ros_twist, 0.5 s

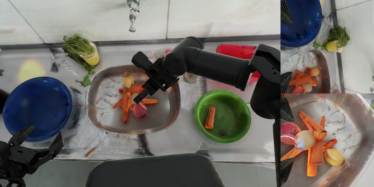R 434 19 117, 1 39 -92, 72 -65 -26, 78. L 277 335 300, 80 -22 -56, -26 -97 1, 95. Camera 134 -6 958, 34 3 -94, -5 -100 -5

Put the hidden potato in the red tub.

right_twist: {linear: {x: 0.000, y: 0.007, z: -0.012}, angular: {x: 0.00, y: 0.00, z: 0.00}}
right_gripper: {position: 0.078}
left_twist: {linear: {x: 0.000, y: 0.000, z: 0.000}, angular: {x: 0.00, y: 0.00, z: 0.00}}
left_gripper: {position: 0.095}
